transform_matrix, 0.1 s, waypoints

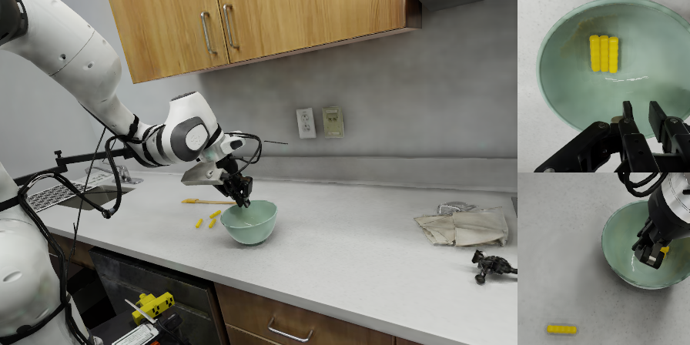R 496 161 113, 30 3 -95, -36 93 -8, 21. Camera 118 -556 467, 50 80 -32, 80 -57 -17
matrix: -0.882 -0.363 0.300 0.496 -0.370 0.928 0.034 0.161 -0.291 -0.081 -0.953 0.113; gripper: 0.021

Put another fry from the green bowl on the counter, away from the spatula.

matrix: -0.874 -0.371 0.313 0.503 -0.377 0.925 0.042 0.149 -0.305 -0.081 -0.949 0.113; gripper: 0.022
